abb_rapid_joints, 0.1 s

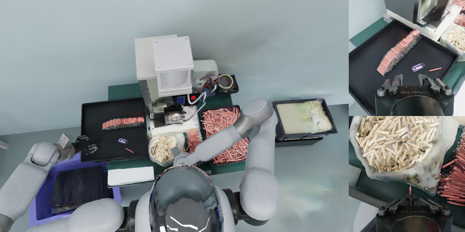R joints 6 69 -92 122 137 3 69, 221 -16 11, 13 5 -99, 35 -94 0, 4. L joints 9 14 56 -113 -56 18 35, 371 353 167, 39 -47 -79, -76 -65 0, 39. Camera -6 12 1288, 38 -3 -92, -11 -99 -2
T_ROB_R: MoveAbsJ [6.1,69.4,-92.1,121.9,136.9,3.1,69.4], vmax, fine, tool0;
T_ROB_R: g_MoveTo 3.7;
T_ROB_L: MoveAbsJ [8.9,13.7,55.7,-112.6,-55.9,17.8,34.8], vmax, fine, tool0;
T_ROB_L: g_MoveTo 38.8;

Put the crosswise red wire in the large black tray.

T_ROB_R: MoveAbsJ [8.7,69.7,-94.2,122.2,134.8,-4.8,66.4], vmax, fine, tool0;
T_ROB_R: g_MoveTo 0.0;
T_ROB_L: g_MoveTo 40.4;
